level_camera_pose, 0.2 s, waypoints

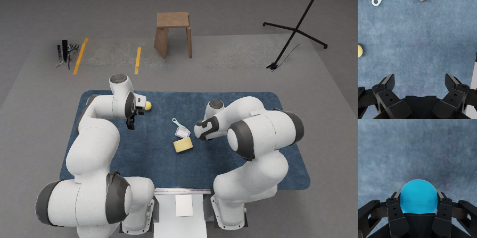R 185 1101 552, 0 100 0, 4 0 -100, 51. L -241 898 529, -1 100 -1, 1 -1 -100, 85. Camera 1181, 0 86 52, 100 0 0
R546775388500600500504500400051 L440724382499600499501499400085

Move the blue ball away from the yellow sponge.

R561775384500600500504500400011 L441732396499600498501498400085
